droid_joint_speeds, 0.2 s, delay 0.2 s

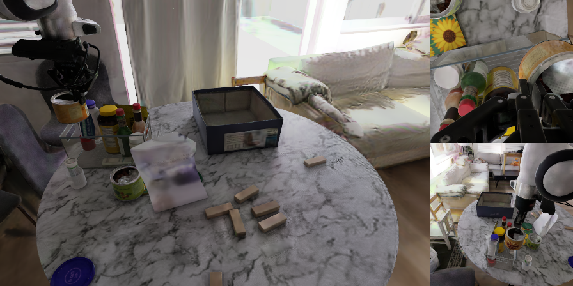R joints 8 11 10 -111 0 124 -11, 576 189 242, 0 4 -100, -46 88 3, 9. Camera 242 -517 571, 67 48 -57, 59 -81 1

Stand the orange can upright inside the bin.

[0.00, 0.03, -0.01, -0.05, -0.01, 0.08, 0.00, 1.00]
